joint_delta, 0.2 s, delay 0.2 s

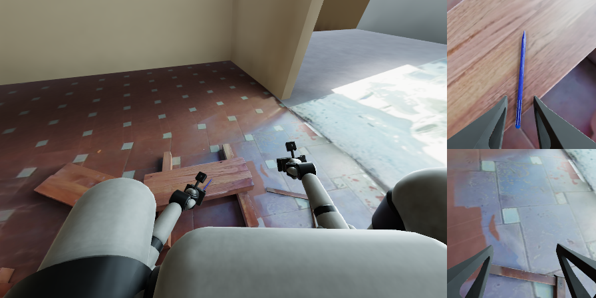R joints 6 15 0 -97 1 40 1, 584 -286 227, 73 -14 -67, 1 -98 22, 89. L joints 19 28 -12 -105 0 38 -14, 448 179 124, 52 -22 -82, -45 -89 -4, 36. Torso joints 120. Base. Camera 67 59 854, 69 0 -72, 1 -100 1

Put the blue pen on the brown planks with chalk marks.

L501500500500500498500495
